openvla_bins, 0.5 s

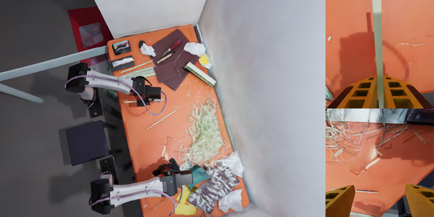R 12 294 903, -6 -1 100, -82 57 -4, 67. L -103 -46 1016, 2 19 98, 8 98 -19, 6. Camera 1067, 0 -19 -98

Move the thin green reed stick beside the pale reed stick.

128 128 128 128 128 128 184 155 161 166 128 125 116 0
